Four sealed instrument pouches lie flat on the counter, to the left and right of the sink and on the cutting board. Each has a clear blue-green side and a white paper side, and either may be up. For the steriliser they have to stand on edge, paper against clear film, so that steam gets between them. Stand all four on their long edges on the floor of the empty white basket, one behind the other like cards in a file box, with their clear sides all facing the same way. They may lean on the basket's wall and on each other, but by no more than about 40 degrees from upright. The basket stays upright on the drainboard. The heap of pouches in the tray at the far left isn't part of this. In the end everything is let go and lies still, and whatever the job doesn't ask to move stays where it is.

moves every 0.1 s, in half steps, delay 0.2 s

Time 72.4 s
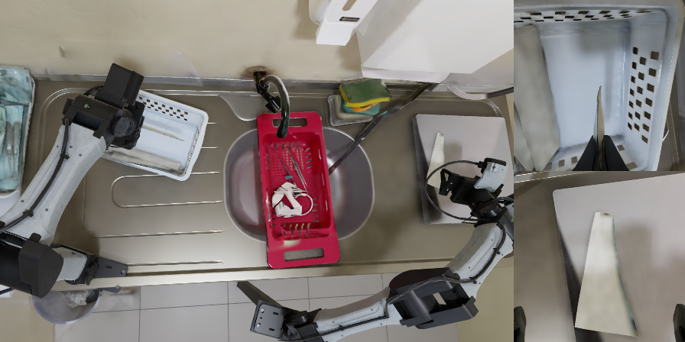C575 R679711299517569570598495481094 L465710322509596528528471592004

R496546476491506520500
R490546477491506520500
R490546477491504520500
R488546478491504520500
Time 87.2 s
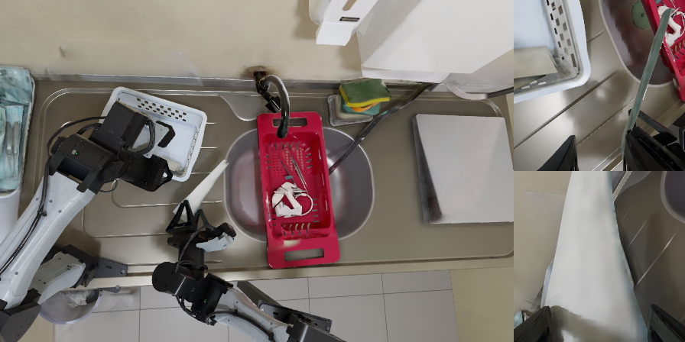C575 R499715276501528596553581475061 L483696290548588502580458458032

R469468511514512512500 L522486500505522491500
R475470510514512510500 L520484501505518491500
R479470509511512508500 L519486503505516491500
R489470506511510506500 L517484503505512491500
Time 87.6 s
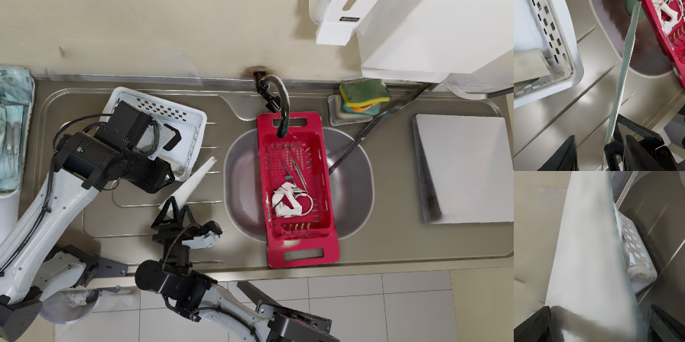C575 R492714278502525597549584477061 L485697289548588499576458450032

R496470503511510504500 L521488503505518493500
R502474502509510503500 L525492502505522493500
R502476502509510503500 L527498502507528493500
R502476502509508503500 L526498500507530491500
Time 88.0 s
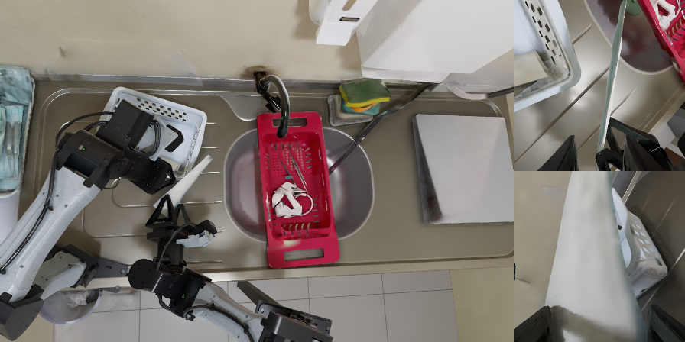C575 R490713279502524597546586478061 L485697289548588497573459445032

R502478502508508501500 L522494500507524491500
R500480500506506501500 L521490503505518491500
R500484502504504501500 L519488503503512491500
R500492500 L517486503503508491500
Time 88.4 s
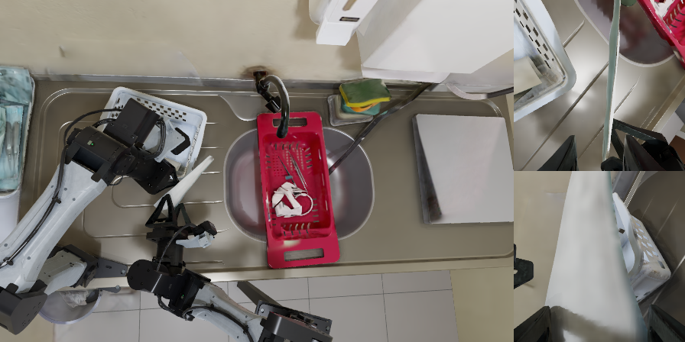C575 R490712279504522597545587479061 L487699289547588494567460437032

L517486503503506491500
L517484503503506491500
L515488504501504492500
L509492503
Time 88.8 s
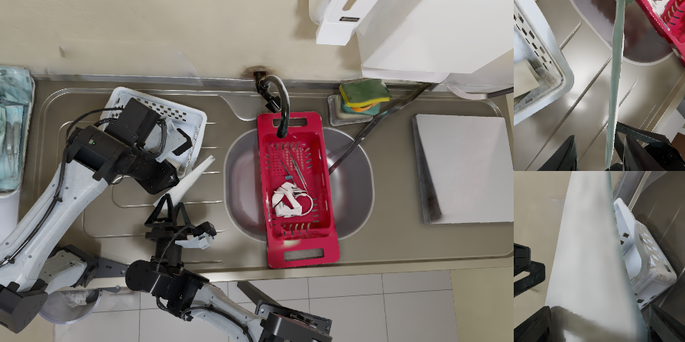C575 R490710279506520598544587479061 L487698289548587493564460435032

L504498501
hold
hold
hold
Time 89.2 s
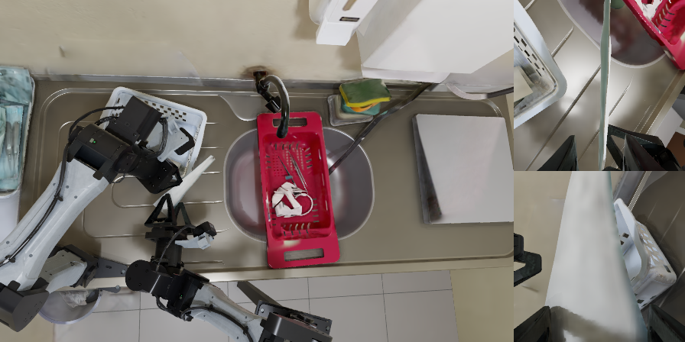C575 R490710279506520598544587479061 L489697289550586492562457434032

L506510499
L514520496
L515528494
L513534490
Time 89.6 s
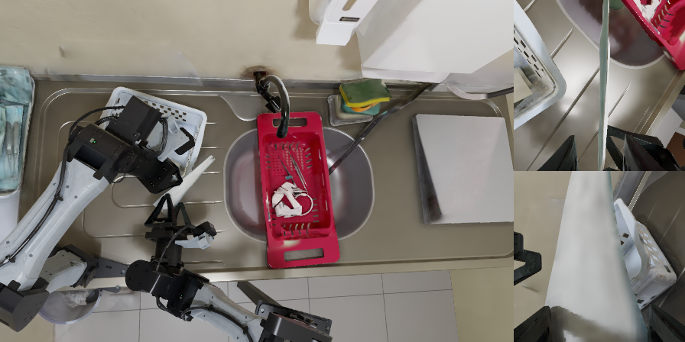C575 R490710279506520598544587479061 L490697289551586492561458433032

L509530493
L507524495
L505524495501496504500
L505524493501496504500
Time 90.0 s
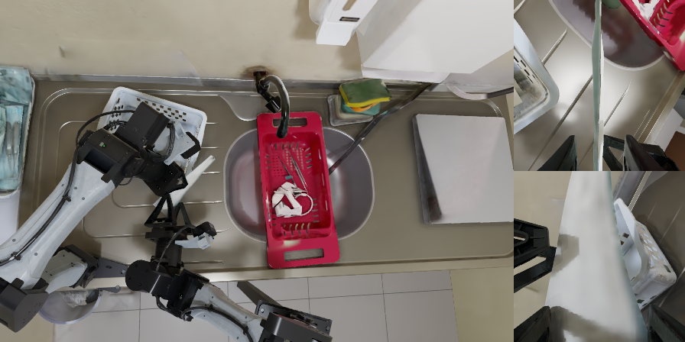C575 R490710279506520598544587479061 L492701288551585491560457433032

L503524493501494504500
L497520496501494506468
L494514499503494506468
L492510501503494504488
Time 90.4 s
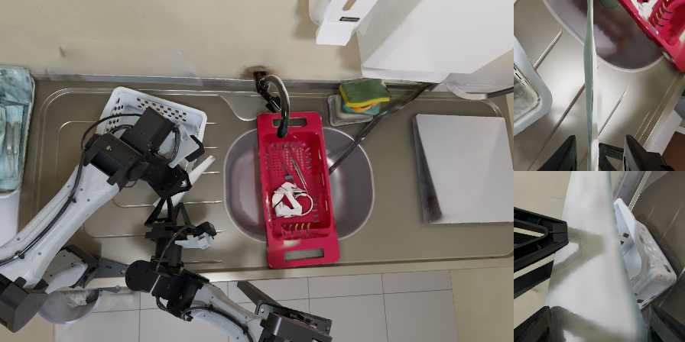C575 R490710279506520598544587479061 L494703287551585491560457433012

R496502501 L495508495
R496502501 L495508495
L495508495
L495506495
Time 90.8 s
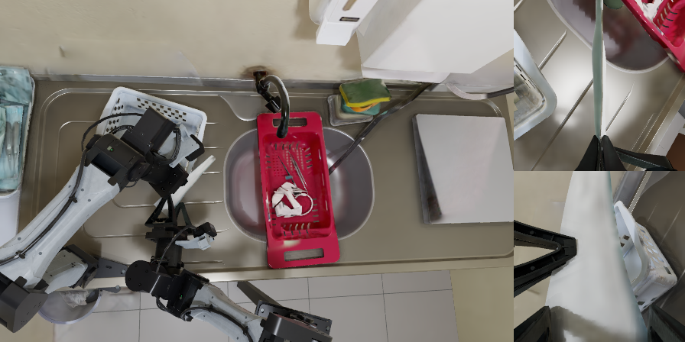C575 R490710279507520598544587479061 L494703288551586492561458432002

L495504495
L497504494
L497504494
L497504494
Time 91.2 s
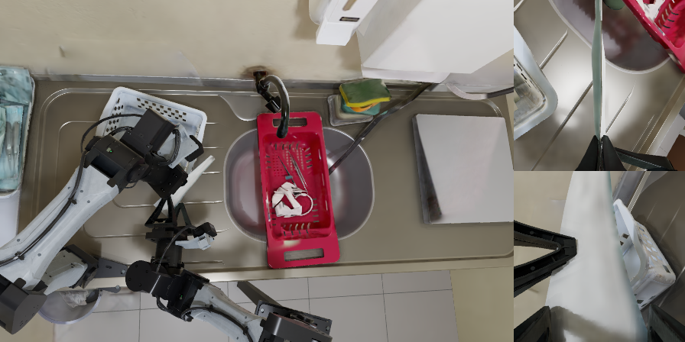C575 R490710278506520598544587479061 L494704288551586493561458433002

L497504494
L499502494
L499502494
R502496500500500498525 L499502494
R502496500500500498525 L499502494
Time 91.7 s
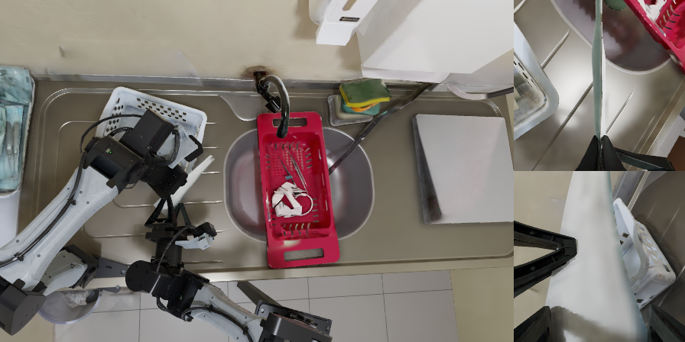C575 R490710278506520598544587479061 L494704288551586494562459433002

R509492494500502500515 L480498517496490501499
R517486489 L461492547496478501498
R518486489 L459490549496478501498
R524484484 L467490548494468501498
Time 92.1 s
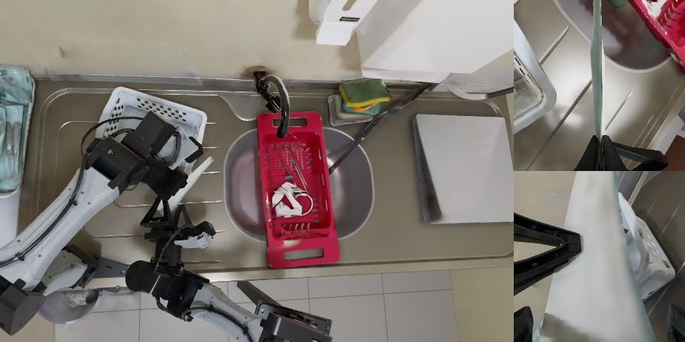C575 R489711278504521598546586479085 L493705288550586493564458436003

R527488479 L478490542492464501498
R533490477502506500500 L480492542490454502498
R533490477502506500500 L479492546492448501498
R535490478502508500500 L480492550494444503498
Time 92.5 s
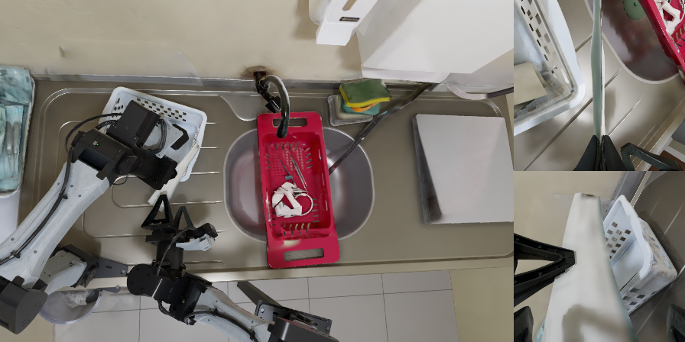C575 R490708277503521598545587480085 L488704292550587497574456450003

R535490478502508500500 L478492550494442503498
R537488478504510499500 L476492550497440505498
R539488478504510499500 L473494549497440505498
R539488478504510499500 L471496549497440505498
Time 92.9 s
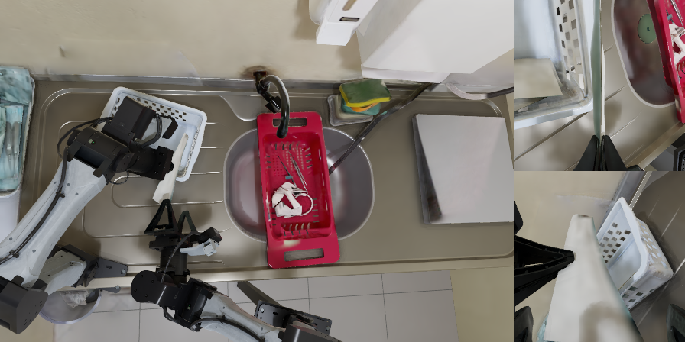C575 R492706274501522598545587480085 L486704297548587504585454474003

R541488479504512499500 L469498549495440505497
R541488479504512499513 L467502548495438505498
R541488479504512499513 L469502547495438505498
R541488477504512497507 L469504547495438505498
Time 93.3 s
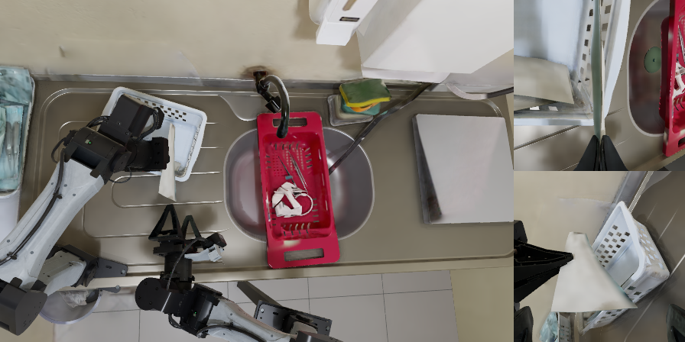C575 R494704271500522598545587480088 L484704301545589513589455500003

R541488477504512497500 L467506550495438505498
R541488479504512497500 L467508550493438507498
R543490479504512497500 L467510550493438507498
R544490481504512497500 L468510552493438507498
